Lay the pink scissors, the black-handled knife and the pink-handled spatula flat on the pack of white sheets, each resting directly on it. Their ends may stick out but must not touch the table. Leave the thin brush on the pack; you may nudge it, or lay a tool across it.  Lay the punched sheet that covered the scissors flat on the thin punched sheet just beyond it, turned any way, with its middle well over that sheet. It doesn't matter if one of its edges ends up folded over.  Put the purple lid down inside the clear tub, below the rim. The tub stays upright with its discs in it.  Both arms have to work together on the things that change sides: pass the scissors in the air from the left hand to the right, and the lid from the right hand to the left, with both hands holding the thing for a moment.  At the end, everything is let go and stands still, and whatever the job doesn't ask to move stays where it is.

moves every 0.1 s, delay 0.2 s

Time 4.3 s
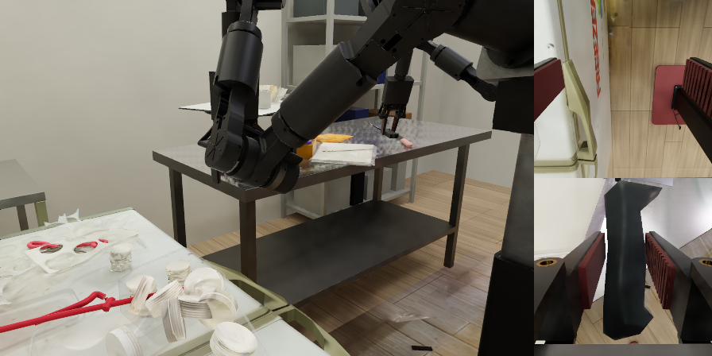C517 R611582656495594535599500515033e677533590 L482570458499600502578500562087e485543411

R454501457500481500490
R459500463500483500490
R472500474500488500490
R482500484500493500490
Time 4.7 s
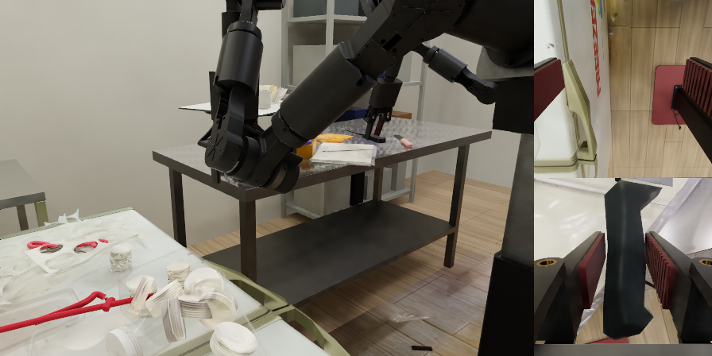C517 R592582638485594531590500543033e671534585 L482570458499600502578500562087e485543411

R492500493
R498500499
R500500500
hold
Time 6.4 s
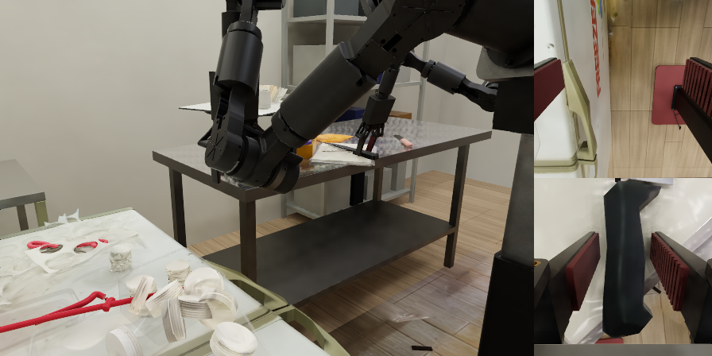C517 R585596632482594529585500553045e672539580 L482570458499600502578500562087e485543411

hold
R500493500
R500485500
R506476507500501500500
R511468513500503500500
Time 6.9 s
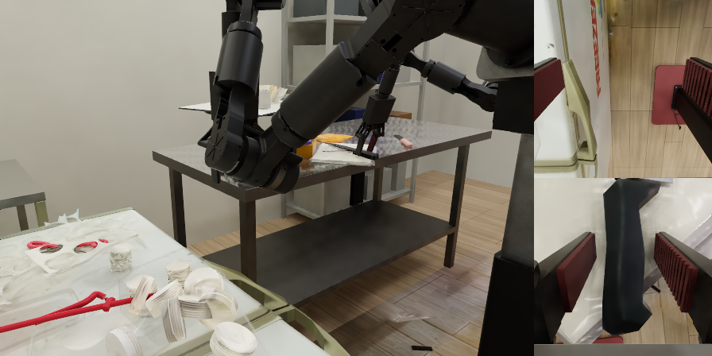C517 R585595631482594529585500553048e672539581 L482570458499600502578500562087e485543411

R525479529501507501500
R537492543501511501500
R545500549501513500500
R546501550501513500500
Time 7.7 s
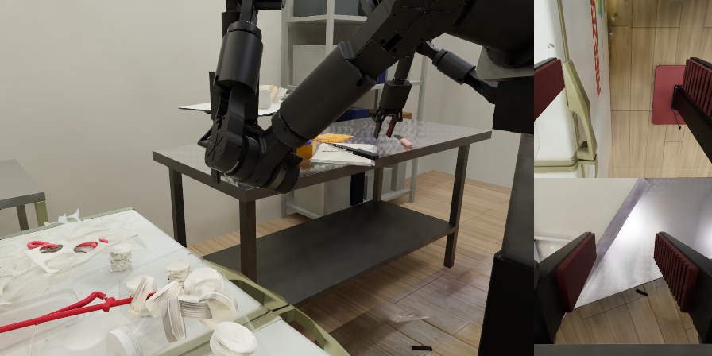C517 R611585660489593535596500529048e682534591 L482570458499600502578500562087e485543411

R548501550501513500500
R547501550501513500500
R543500546501512500500
R538499540501510500500
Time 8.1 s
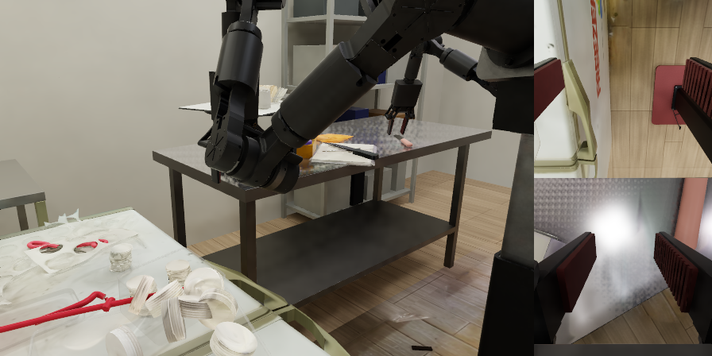C517 R630586681495593537599501511048e687530596 L482570458499600502578500562087e485543411

R526500527500507500500
R516500517500505500500
R507500508
R502499502
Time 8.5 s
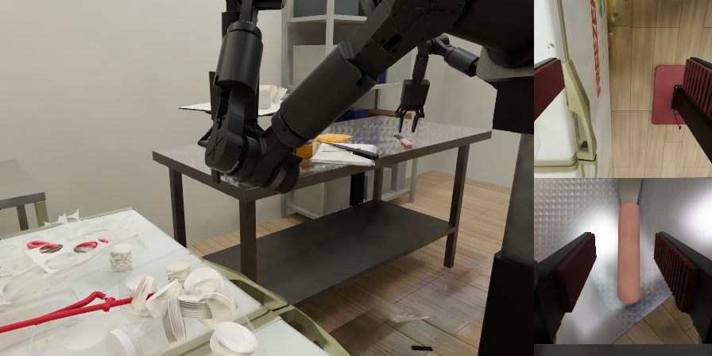C517 R644587696501593538600500498048e689525600 L482570458499600502578500562087e485543411

hold
hold
R500505502
R500510503499499500500
R500518504497499500500
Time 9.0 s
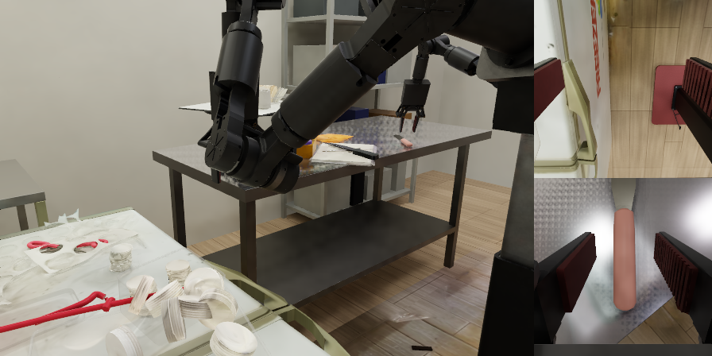C517 R645587697501593538600500496048e689523601 L482570458499600502578500562087e485543411

R499523505497500500500
R499520503
R500517501
R500514500
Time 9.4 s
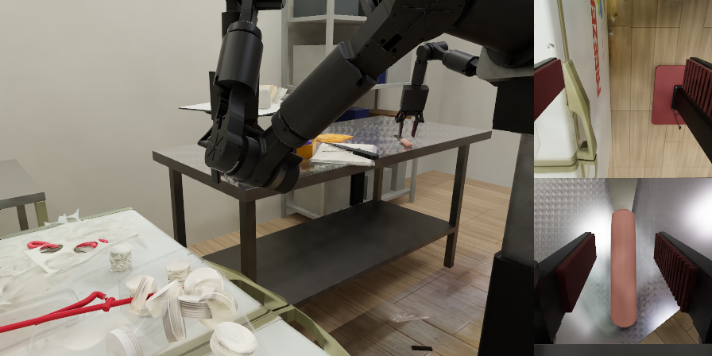C517 R645594700501593536600500497048e687522601 L482570458499600502578500562087e485543411

R500511499
R500506499499500500460
R500502499499500500460
R500501500500500500463
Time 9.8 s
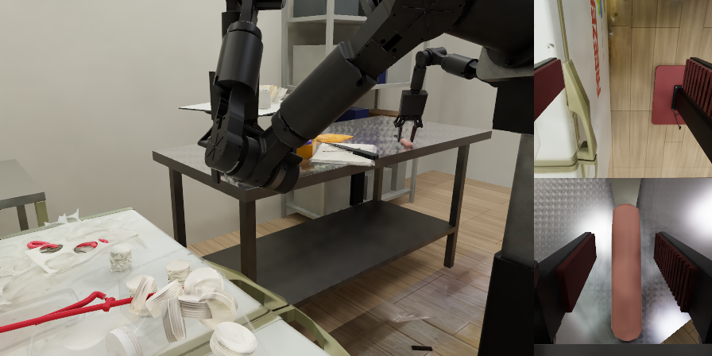C517 R645598700501594535600501497043e686522600 L482570458499600502578500562087e485543411

R500500500500500500477
R500500500500500500477
R500500500500500500477
R500494500
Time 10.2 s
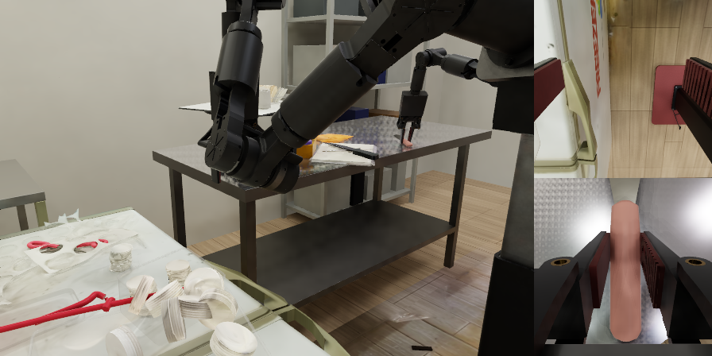C517 R645599700501594535600501497024e685522601 L482570458499600502578500562087e485543411

R500487500
R499471500
R498458500
R485461493501492500490
R474470486501485500490
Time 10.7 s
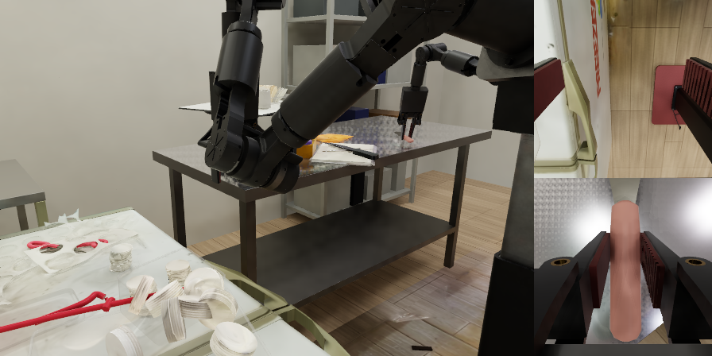C517 R645592699501594534600500497024e686521601 L482570458499600502578500562087e485543411

R461485477500479501490
R451495470500475501490
R446500466500473500490
R445501466500472500490
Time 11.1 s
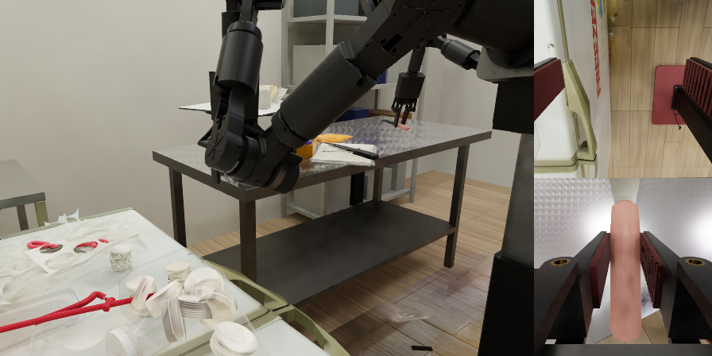C517 R632580692492594534598500522024e685520602 L482570458499600502578500562087e485543411

R445502465500471500490
R445501465500471501490
R451501469499476501490
R456500474499479501490
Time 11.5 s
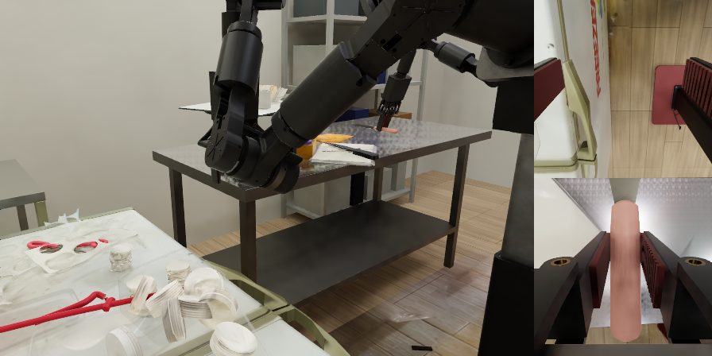C517 R610581678480594528579499561024e682522599 L482570458499600502578500562087e485543411

R470499482500485500490
R481499488500492500490
R491500495500496500490
R497500499
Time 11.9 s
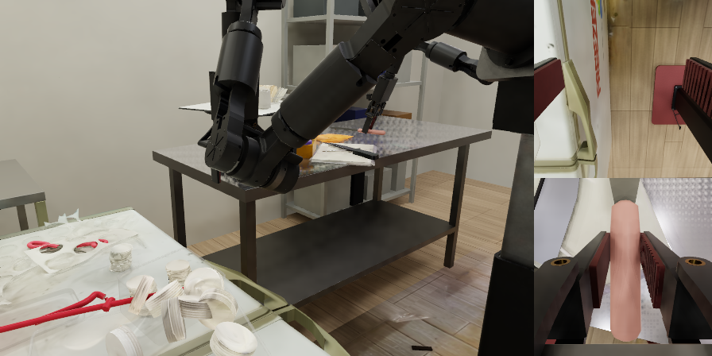C517 R594581668472594521559500581024e676520598 L482570458499600502578500562087e485543411

hold
hold
R501505499
R501511499
R502520499
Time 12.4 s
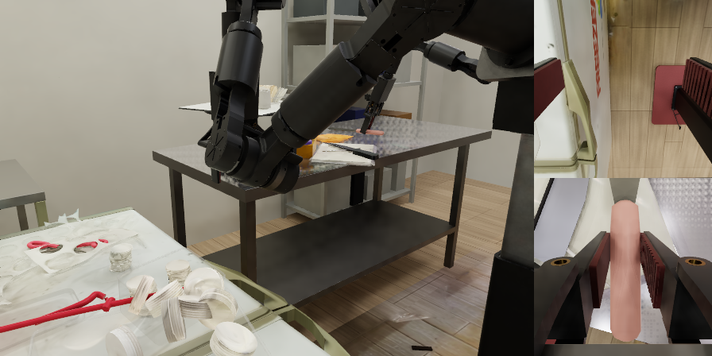C517 R593582667472594520558500582024e675520597 L482570458499600502578500562087e485543411

R502526498
R502523498
R501517499
R500513500
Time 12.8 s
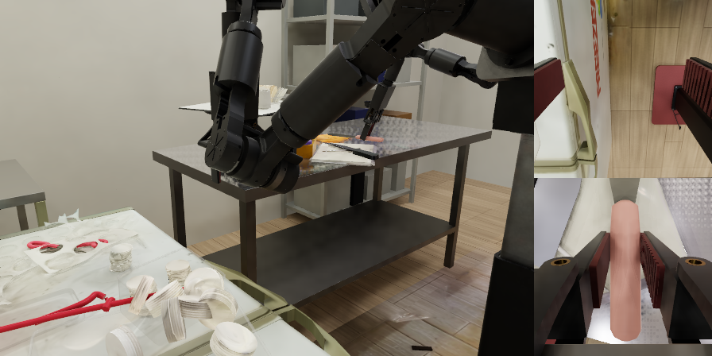C517 R593589667472594520557499582024e676523596 L482570458499600502578500562087e485543411

R500511500
R501507499500501500519
R501503500500501500519
R500501500500500500517
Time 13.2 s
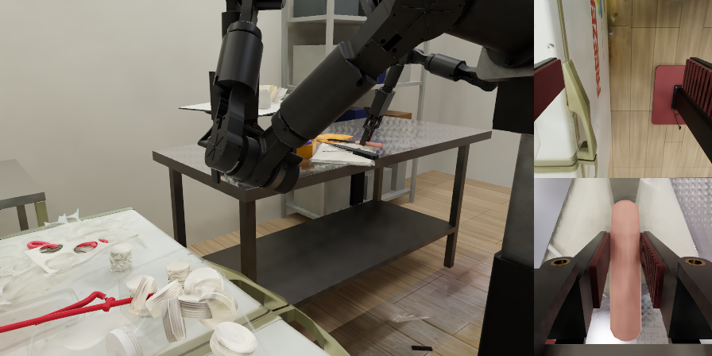C517 R593594667472594520558500582025e676525595 L482570458499600502578500562087e485543411

R500500500500500500507
hold
hold
R500493499 L493500500501499502500
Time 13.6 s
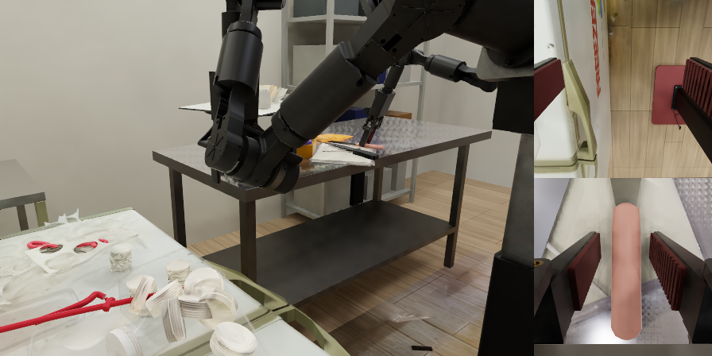C517 R593595667472594520558500581041e676525595 L482570458499600502578500562087e485543410

R501486499 L486500499501499503500
R501471494 L469499497503497507500e481486469
R502458488 L455499496504496511500e478482458
R501455473 L442499494505495515500
R499458459 L434498493506494516500
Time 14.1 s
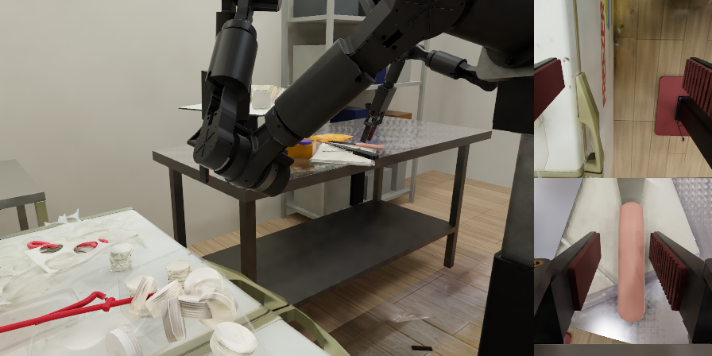C517 R594588664472594520558500581041e677525595 L473570458491599506576503564087e481540403

R499463457 L432498492506493516500
R500469459 L433498492506493516500
R499478471 L434499492505494516500
R499487482 L433499492505493516500
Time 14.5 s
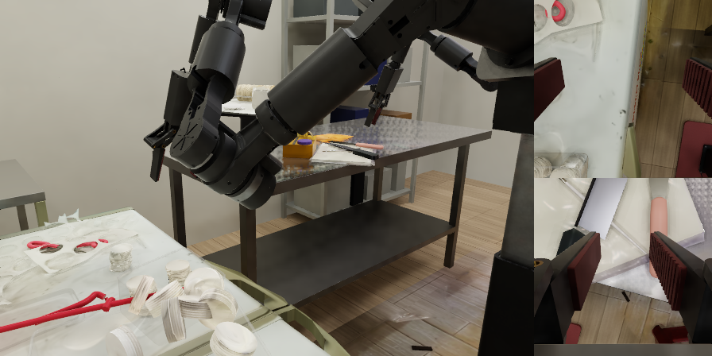C517 R594570649472594521559500581041e679525596 L446569456468594513569514571087e478536385

R500494492 L441499493505494514500
R499498498 L449499494505495513500
L465500495503497509500
L479501496501498505500
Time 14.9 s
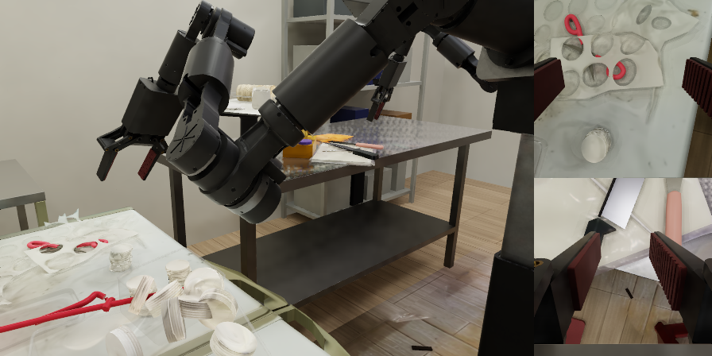C517 R594565642472594521558499582041e678526595 L419568454446583517559522578087e480535373

L490501499
L498500500
hold
hold
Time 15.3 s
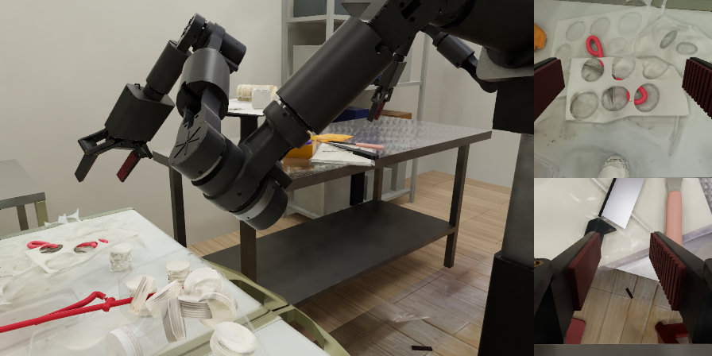C517 R594565642472594521558500582041e678526595 L411568452440578517555525580087e482535370

L501506503501499497492
L503511506501498494492
L508523514501496487475
L512533521502494481482
L513535525502493480471
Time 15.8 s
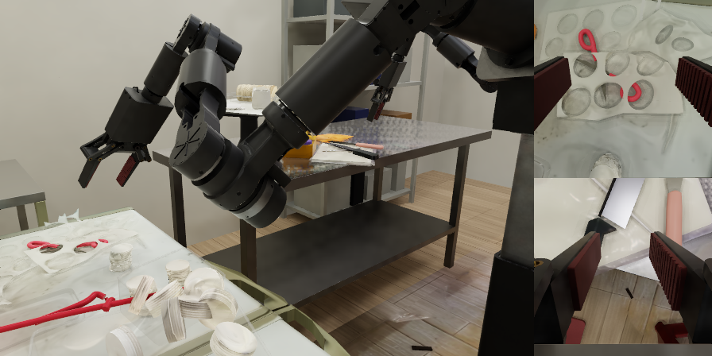C517 R594565642472594521558500582041e678526595 L412572454446582516555521581075e481536373

L512536524502493480485
L509525519502495486484
L505515511501497491500
L503506506500499496500
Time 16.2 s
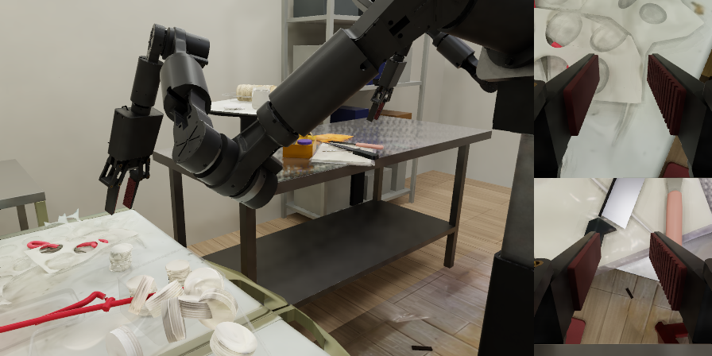C517 R594565642472594520558500582041e678526595 L417587463469594514550504587039e479537387

L500501502
L500500500
hold
hold
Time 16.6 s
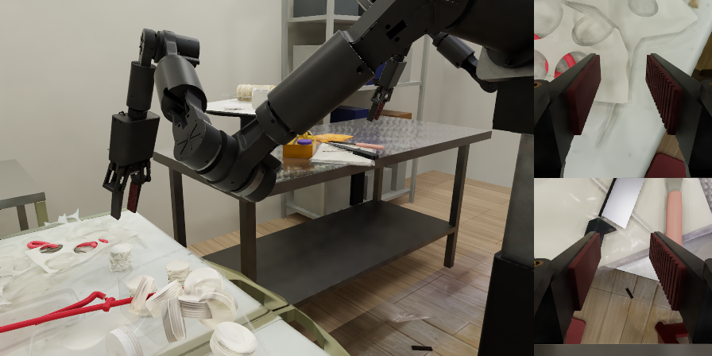C517 R594565642472594520558500582041e678526595 L418590465474596514548500588037e478537391

L499506500500500500495
L499513500500499500495
L500516499500499500493
L501517499
L501515499
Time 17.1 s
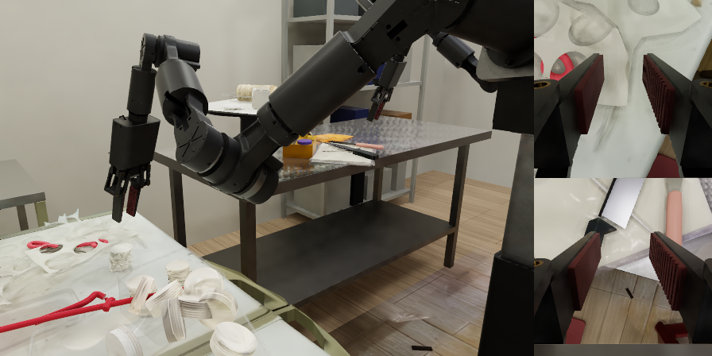C517 R594565642472594520558500582041e678526595 L418592465474595514548500588031e479538391

L500513499
L500507500500500499495
L501502500500500499495
L500500500500500500492
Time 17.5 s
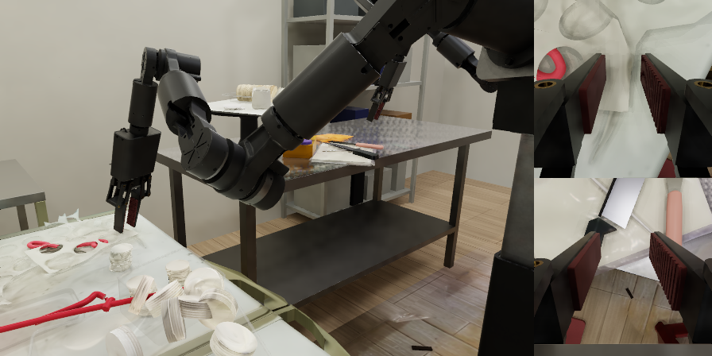C517 R594565642472594520558500582041e678526595 L418598465474596514547500588028e481540390

L500500500500500500492
L500500500500500500492
L500500500500500500492
L500500500500500500494
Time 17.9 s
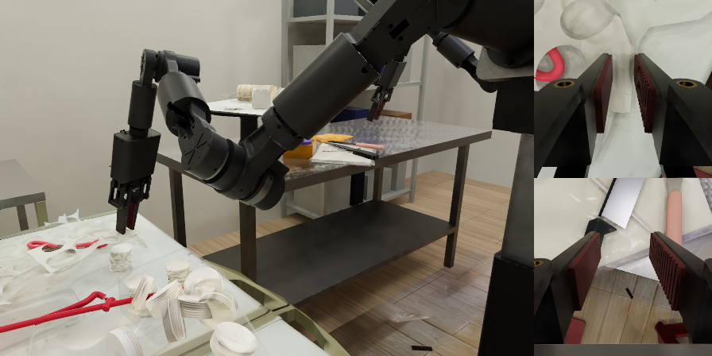C517 R594565642472594520558500582041e678526595 L418599465474596514547500588016e481540390

L500500500500500500495
L500500500500500500495
L500500500500500500495
L499493499500500500495
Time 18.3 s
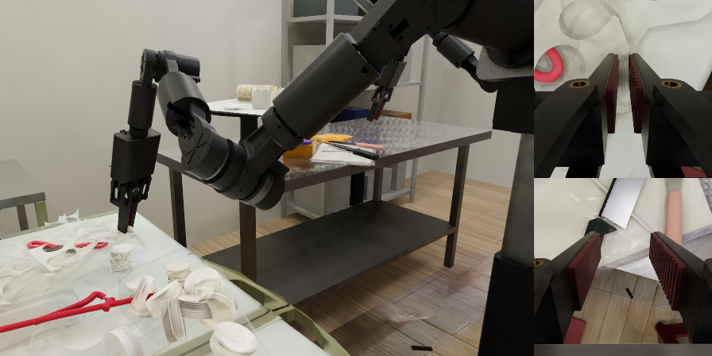C517 R594565642472594520558500582041e678526595 L418599465474596514547500588008e481540390

L499487498500500500506
L497471496
L494458494
L489449488498500502500
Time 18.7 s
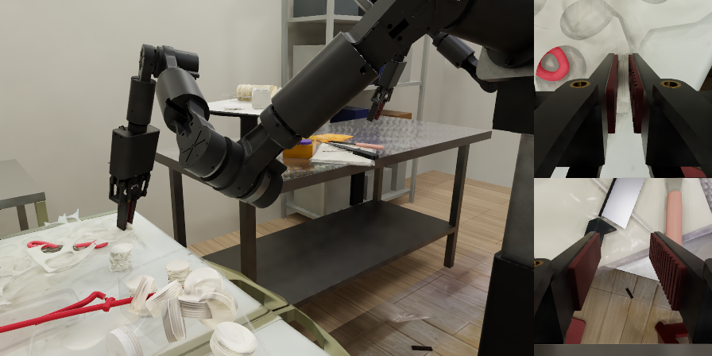C517 R594565642472594520558500582041e678526595 L418595464475596513547500588008e479538390

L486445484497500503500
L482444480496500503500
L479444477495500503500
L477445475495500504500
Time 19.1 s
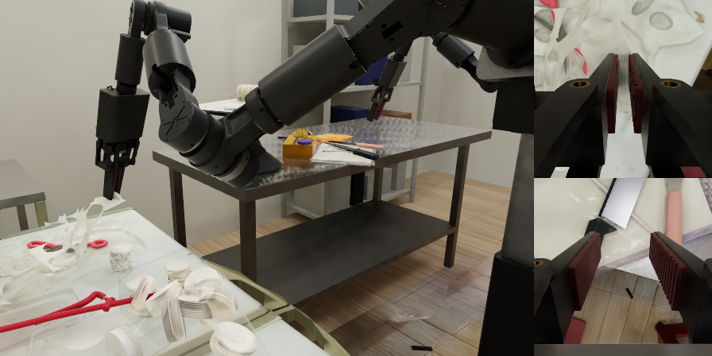C517 R594565642472594520558500582041e678526595 L414574458473596510547504588008e472529392

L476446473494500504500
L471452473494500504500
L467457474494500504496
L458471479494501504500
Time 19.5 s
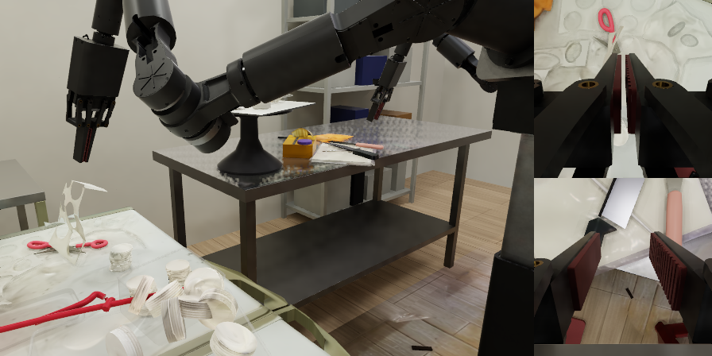C517 R594565642472594520558500582041e678526595 L404552448468595502548514587003e465516393

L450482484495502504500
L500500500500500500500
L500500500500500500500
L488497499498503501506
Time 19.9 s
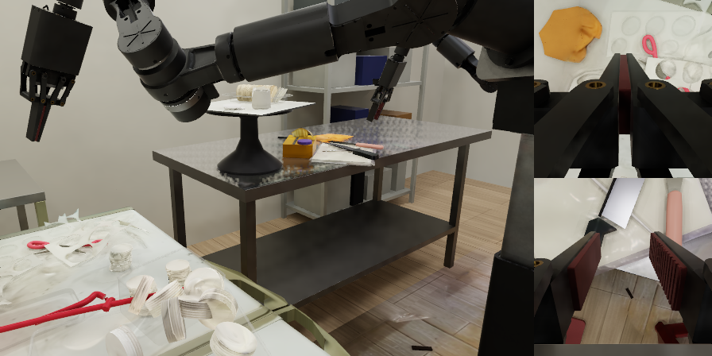C517 R594565642472594520558500582041e678526595 L390542440464593496549523584000e461504394

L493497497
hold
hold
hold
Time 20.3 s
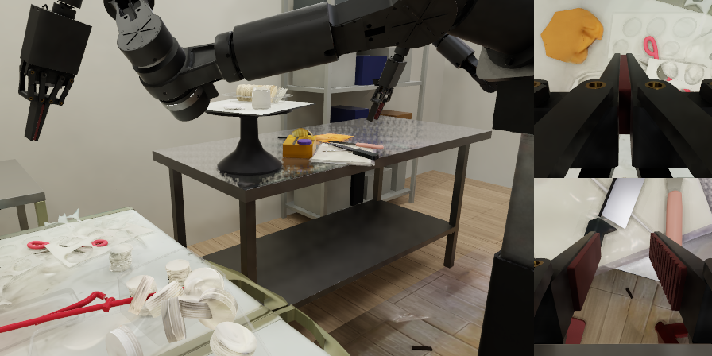C517 R594565642472594520558500582041e678526595 L388542440463593495550524583000e461504394

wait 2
L503505504501500500514
L507510507502500499506
L516521513503501498506
L524530519503501498500
L531539526504501497509
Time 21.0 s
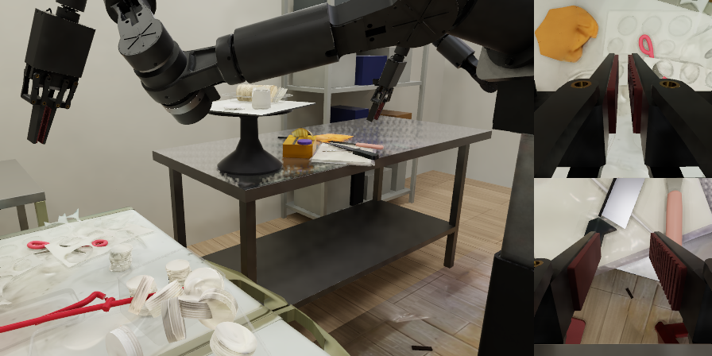C517 R594565642472594520558500582041e678526595 L391545442464593497549522584006e462507394

L534545529505501496509
L536548530505502496514
L537548530505502496509
L537547530505501497513
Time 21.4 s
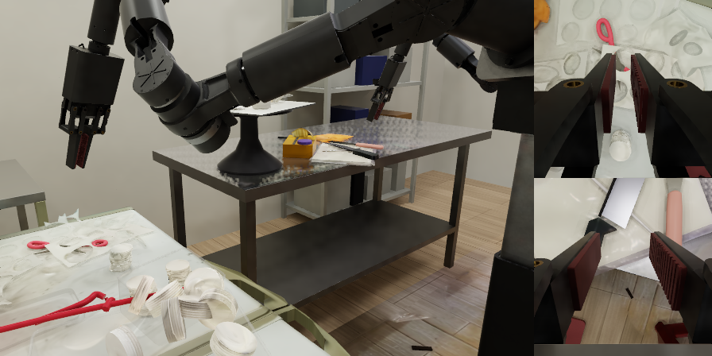C517 R594565642472594520558500582041e678526595 L403561453468595504551514585013e466518394

L537547530505501497509
L534543527505502496512
L530538523504501496508
L520526515503501498507
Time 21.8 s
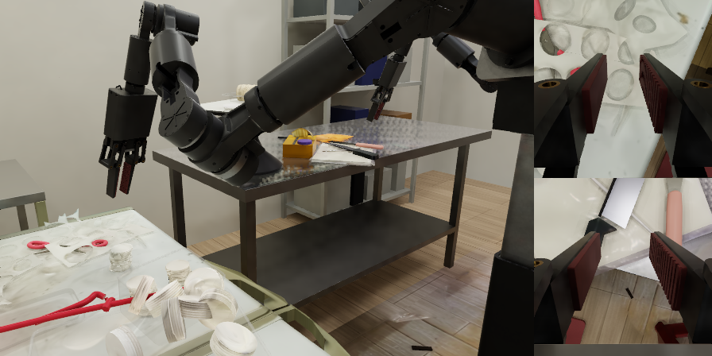C517 R594565642472594520558500582041e678526595 L418580466473595512552504585027e473531394

L512516509
L506507504
L502502501
hold
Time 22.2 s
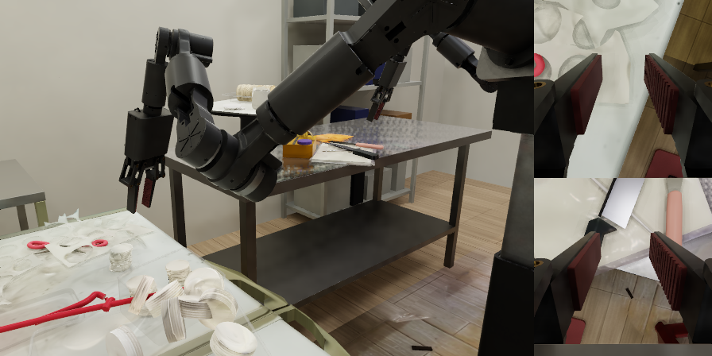C517 R594565642472594520558500582041e678526595 L425589472475596516553500585034e478537394

hold
L499507499500498500496
L497514498500497500500
L498519498500498499495
L499519499500498499500
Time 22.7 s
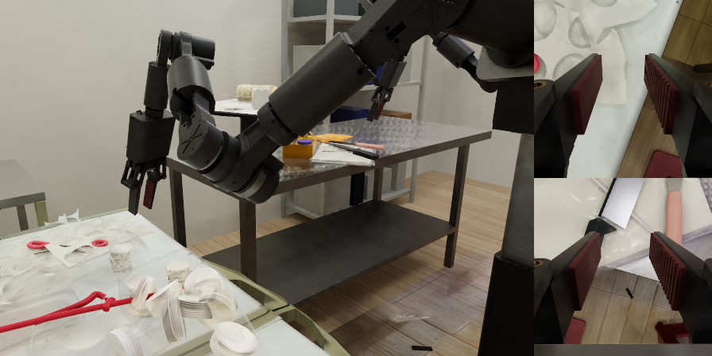C517 R594565642472594520558500582041e678526595 L425591472474595516552500585033e479538393

L500516499
L500514499
L500508499500500500495
L500502500500500500495
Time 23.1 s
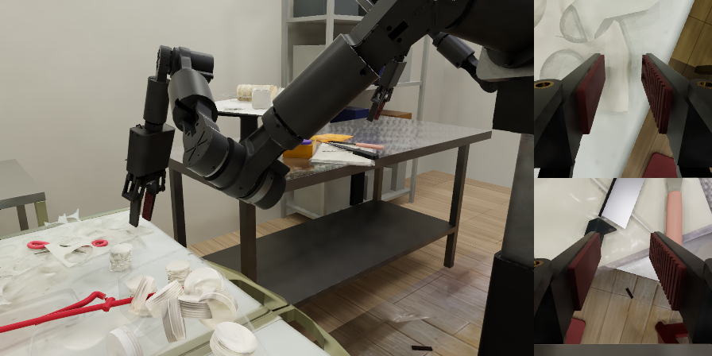C517 R594565642472594520558500582041e678526595 L425598472475596515550499587030e481540393

L500500500500500500492
L500500500500500500492
L500500500500500500492
L500500500500500500492
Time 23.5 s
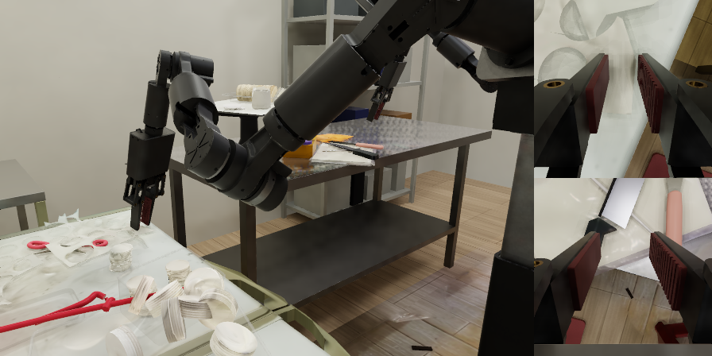C517 R594565642472594520558500582041e678526595 L425599471475596515550500587021e481540392

L500500500500500500493
L500500500500500500494
L500500500500500500495
L500500500500500500495
